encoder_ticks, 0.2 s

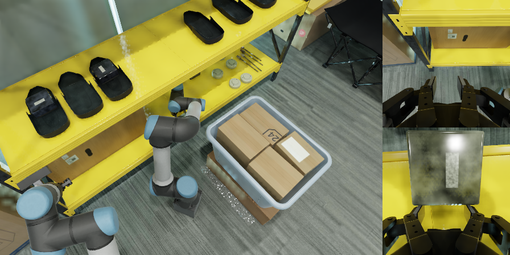R joints -255 -70 105 -122 -92 137, 265 -752 44, -4 4 -100, 53 85 1, 63. L joints -232 -108 66 -76 -79 -20, 370 72 618, 43 -24 -87, -49 -87 0, 35. Camera -183 142 1503, 19 -48 -86, -93 -38 0
-852,1246,3248,655,1002,3608,63,-592,824,2797,1182,1154,1815,35

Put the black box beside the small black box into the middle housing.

-857,1217,3283,645,997,3512,63,-592,824,2797,1182,1154,1815,35
